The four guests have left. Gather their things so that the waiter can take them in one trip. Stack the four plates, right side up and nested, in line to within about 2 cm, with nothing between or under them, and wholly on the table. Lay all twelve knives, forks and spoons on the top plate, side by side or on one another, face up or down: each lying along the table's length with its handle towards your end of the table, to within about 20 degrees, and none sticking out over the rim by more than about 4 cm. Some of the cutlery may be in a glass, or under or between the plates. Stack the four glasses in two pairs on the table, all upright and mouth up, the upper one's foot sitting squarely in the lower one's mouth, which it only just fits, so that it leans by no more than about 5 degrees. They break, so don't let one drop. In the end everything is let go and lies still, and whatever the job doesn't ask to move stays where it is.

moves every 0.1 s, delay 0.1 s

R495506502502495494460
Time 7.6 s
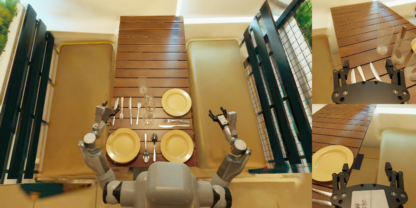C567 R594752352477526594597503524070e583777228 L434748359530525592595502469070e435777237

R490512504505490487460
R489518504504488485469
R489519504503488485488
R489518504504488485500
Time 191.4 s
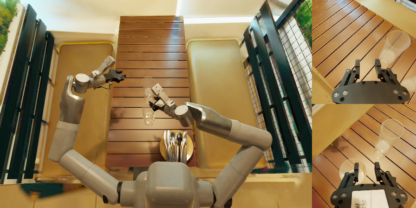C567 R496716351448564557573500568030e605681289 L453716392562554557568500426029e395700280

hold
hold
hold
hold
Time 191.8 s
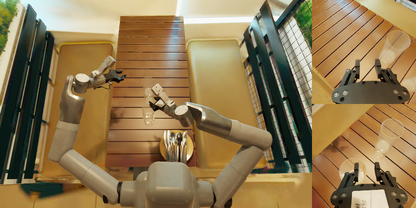C567 R496716351448564557573499568030e605681289 L453716392562554557568500426029e395700280

hold
hold
hold
hold
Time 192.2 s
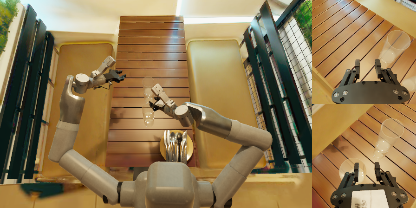C567 R496716351448564557573499568030e605681289 L453716392562554557568500426029e395700280

hold
hold
hold
hold
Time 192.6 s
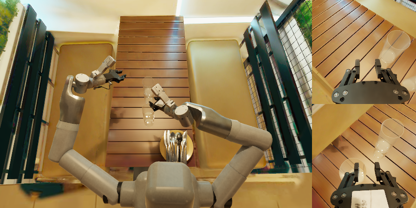C567 R496716351448564557573499568030e605681289 L453716392562554557568500426029e395700280

done
